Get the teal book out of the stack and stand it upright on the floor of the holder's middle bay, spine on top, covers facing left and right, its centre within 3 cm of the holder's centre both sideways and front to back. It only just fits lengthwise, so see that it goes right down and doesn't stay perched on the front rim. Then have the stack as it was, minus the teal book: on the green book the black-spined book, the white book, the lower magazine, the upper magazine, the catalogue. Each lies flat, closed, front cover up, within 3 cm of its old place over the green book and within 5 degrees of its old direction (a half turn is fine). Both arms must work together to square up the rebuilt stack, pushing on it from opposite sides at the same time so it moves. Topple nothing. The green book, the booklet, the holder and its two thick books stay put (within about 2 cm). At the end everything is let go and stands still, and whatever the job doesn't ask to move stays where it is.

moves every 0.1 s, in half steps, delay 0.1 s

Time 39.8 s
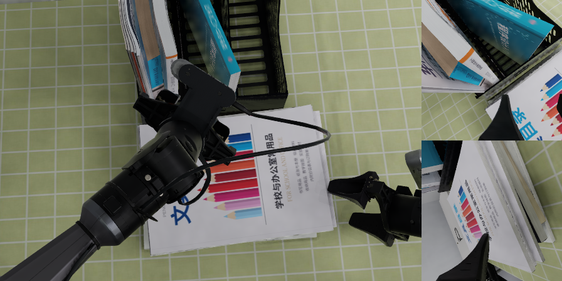C573 R554750304425561527548578459093 L494718328512583554582522448058

R525504534469524481500 L462526474482536507509
R523502533469526481500 L463528472482536507513
R523502533469526481500 L462530474485538506510
R520502533470528483500 L461530473485538506513
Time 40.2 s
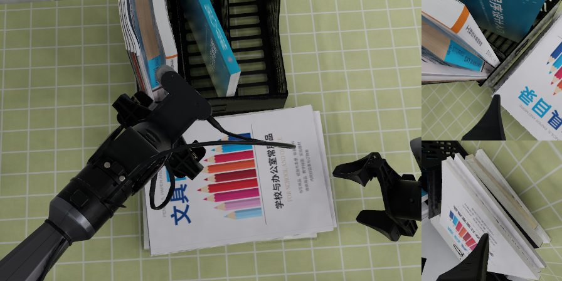C573 R557751308435572522547562437093 L486724325516590542569520431076

R519502532472528481500 L461532473486538505509
R516504532472528481500 L461534473485538504509
R516506532472528481500 L461536473485538504506
R511508531472530481500 L461540473486538502500
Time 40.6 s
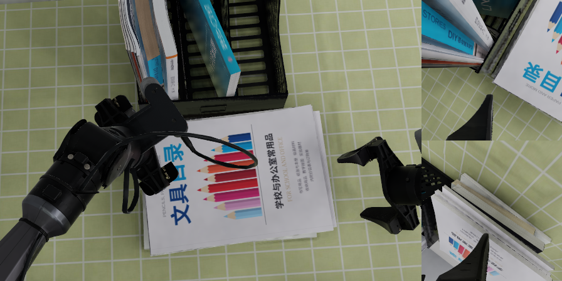C573 R559751311445582516540543419093 L477731321518594530553516417089

R510508530472530481500 L460542470484538501500
R508508529473530482500 L461546468484540501500
R507510528473530482500 L464550468483540500500
R503510525476528482500 L470552470484538498500
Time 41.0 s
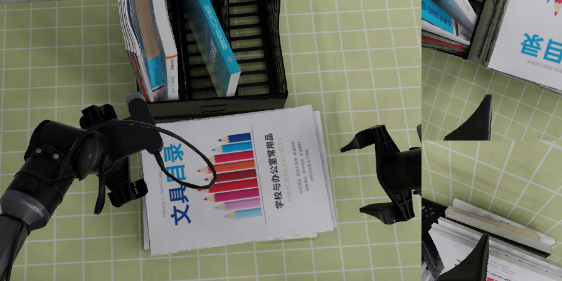C573 R560753314456589509528523407093 L469739317521596519535510407089

R502508524479524484500 L479552471484532498500
R500508520482520487500 L484548475487528498500
R499506514486514489500 L491540478488522496500
R497504510489510492500 L496532485491518496500
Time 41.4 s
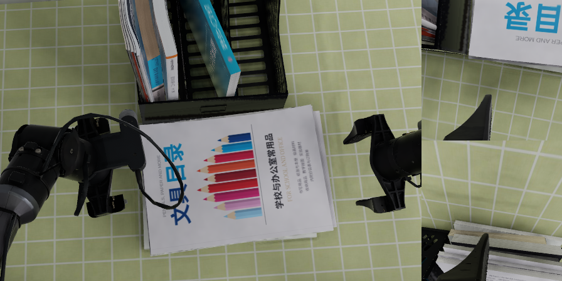C573 R560754317465594503516509402093 L464746313522597508520504402089

R496504509492506494500 L501526488492514494500
R496504509495504496500 L502522491494510495500
R496502509496502495500 L503520492494508495500
R496502509498502496500 L502520494494508495500
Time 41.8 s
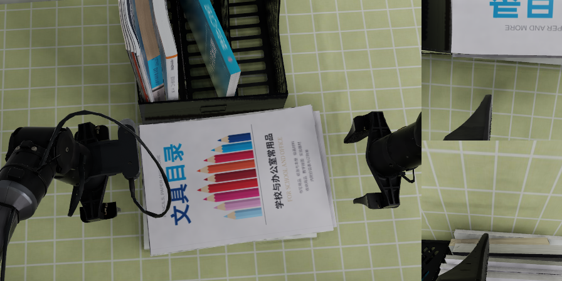C573 R560755317469595500510504401093 L463750311523597504513501401089

R496502509497502498500 L502518494495508494500
R496502509497502498500 L503518492495508494500
R497502508 L506512495496506495500
R495502506 L508508496496502495500
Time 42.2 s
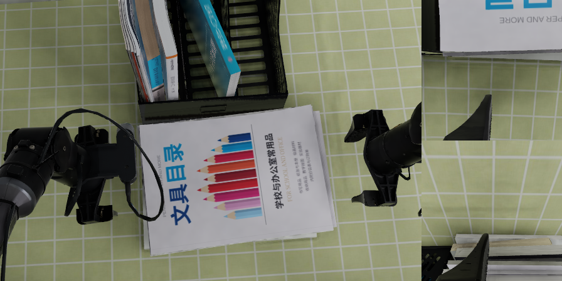C573 R560755318471596499506501400093 L462753310524597501509499400089

R495500506 L508504499
R495500506 L508502499
R495500506 L508502499
R495500506 L508502499
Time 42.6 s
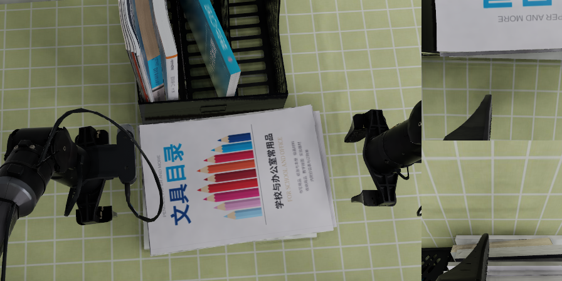C573 R560755317471596499506500400093 L462753311524597501509499400089

R495500506 L508502499
R498500506 L508502499
R498500506 L508502499
R498500503 L506500499
hold
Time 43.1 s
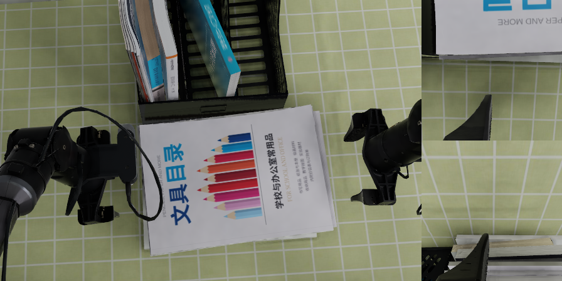C573 R559755318471596499506501400093 L463753310526597500509498400089

hold
hold
hold
hold
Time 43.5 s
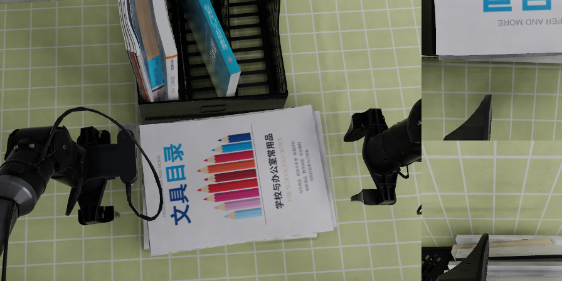C573 R559755318471596499507501400093 L463753310526597500509498400089

hold
hold
hold
R482502497498500499500 L516504499500500503500
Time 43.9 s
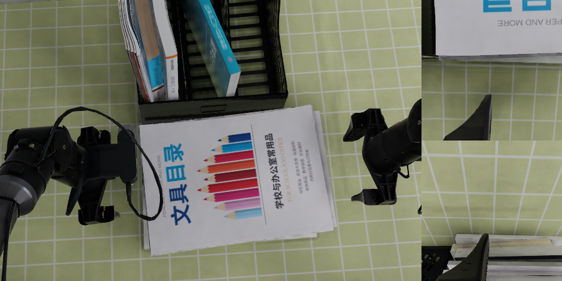C573 R559755318471596499509501400093 L463753310526597500509498400089

R466502495498500496500 L531506499502500504500
R454502491 L543508500504500505500
R453504492499502494500 L545510504504498508500
R465504496501502496500 L534506505505498506500
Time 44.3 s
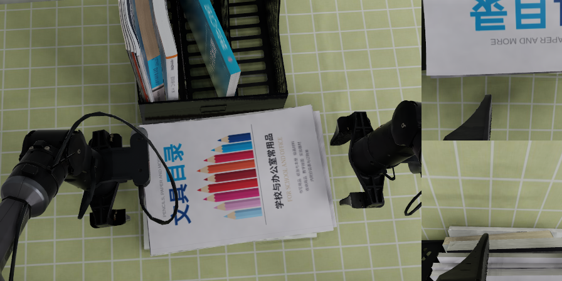C573 R552755315472596495511498401093 L469755309524597500509497400089

R476502502 L522502507504498505500
R482500504 L516498509
R479500501 L513498510
R473500502 L514498508
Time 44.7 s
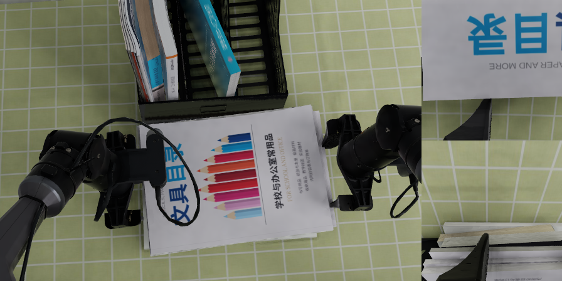C573 R551755315475597495509498400093 L472755310523597500510498401089

R469500501 L515498506
R472502504 L520498510
R475502506 L526496512
R476500509 L532496514506504499500
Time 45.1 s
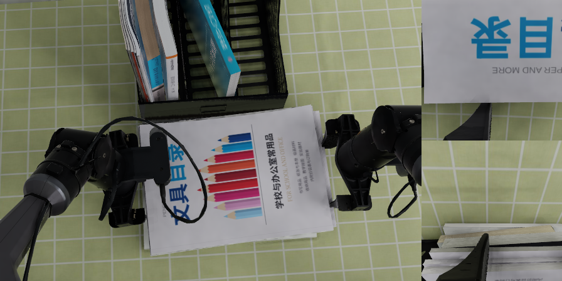C573 R550755315477597496509498400093 L473756310521598500512497401089

R479500511 L538494513504504498500
R483500512 L542494514504504498500
R485500514504498505500 L548494516505504496500
R486498515504498505500 L554492518506504495500
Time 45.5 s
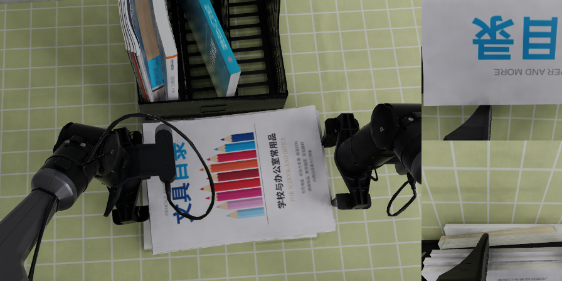C573 R550756316477597495509497400093 L474756311518598498512496401089

R489498514504498505500 L561492522509504492500
R488498513504498505500 L560492520510504490500
R487498510504500505500 L558490519511504488500
R498496509504500505500 L534488515511504488500
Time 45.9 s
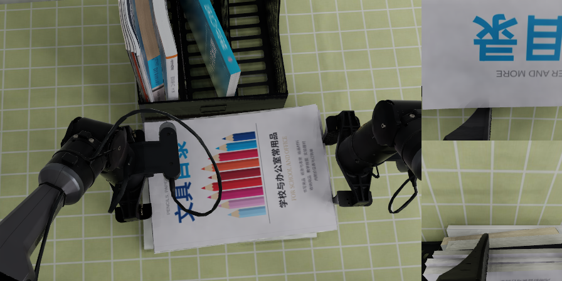C573 R551756317477597495509497400093 L474757311516599497512495401089

R510494510504500505500 L512486514511504488500
R522494511 L492484511511504488500
R530492510 L471484508511504488500
R537472508504500495500 L464460505511504488500
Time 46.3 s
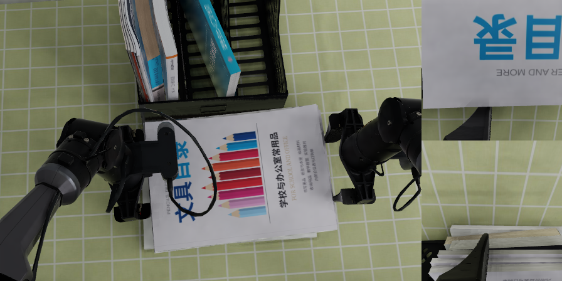C573 R553756318474597496510499400093 L473756312521598499510497401089

R536450505504500488500 L458440499507502490500
R538434503503500482500 L460426493504502488500
R542430501502502481500 L462422487501502488500
R531452499501504486500 L476442492502502491500
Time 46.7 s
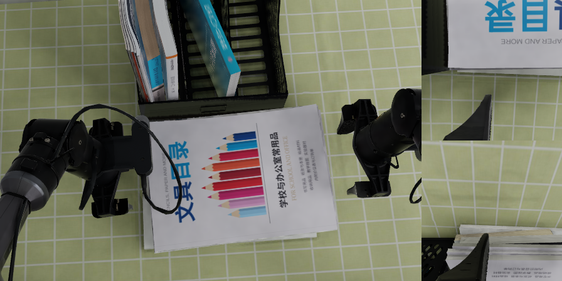C573 R558747320481598498511500401093 L466747312527596502510499401089

R521474496500504493500 L491466496
R512490497 L500484497
R508494499 L501488498
R508494499 L500488500
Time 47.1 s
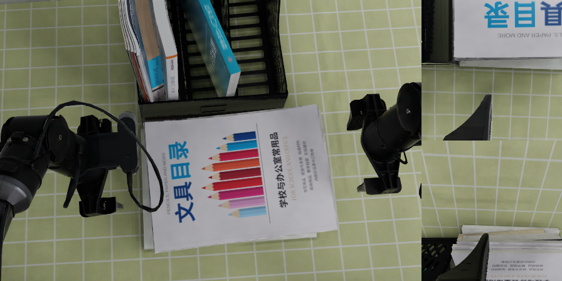C573 R559744319483598497511499401093 L465744312528596502510499400089

R508494499 L500488500
R508494499 L500488500
R506494499 L500488500
R506494499 L500488500
R506496499 L500490500
R506498499 L501492498
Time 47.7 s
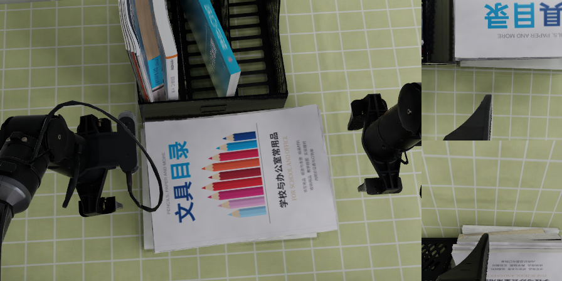C573 R560744319483599498511499401093 L465743312529596502510499400089

R506498499 L501496498
R506498499
R506498499
R506498499
R504498498
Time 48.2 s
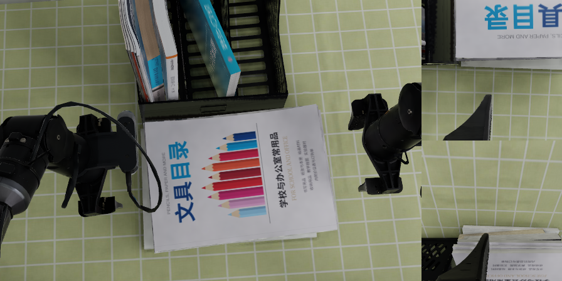C573 R560744320483599498510500401093 L465742312529596502509500400089

hold
hold
hold
hold
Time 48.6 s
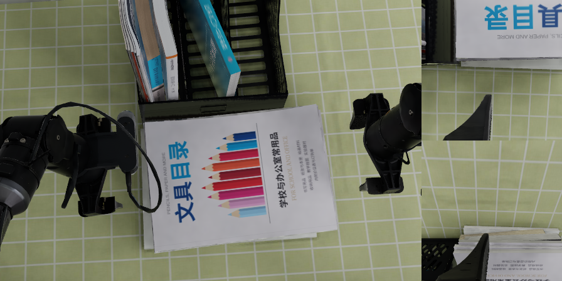C573 R560744320483599499510500400093 L465742312529596503509500400089

hold
hold
hold
hold
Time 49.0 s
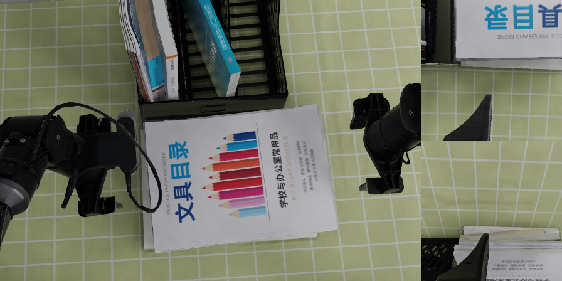C573 R560744320483599499510500400093 L465742312529596503509500400089

hold
hold
hold
hold
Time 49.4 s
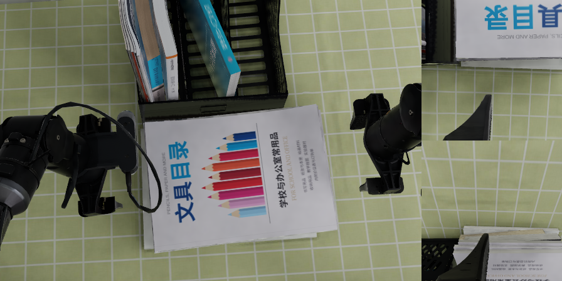C573 R560744319483599498510500400093 L465742312529596503509500400089

hold
hold
hold
hold
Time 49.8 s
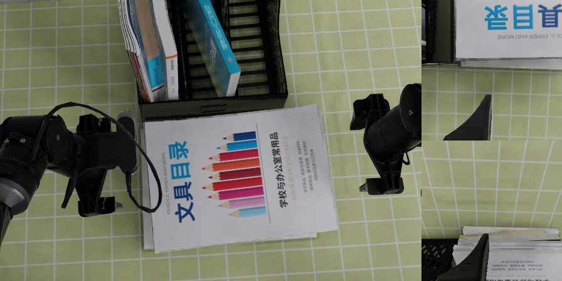C573 R560744319483599498510500400093 L465742312529596503509500400089

done
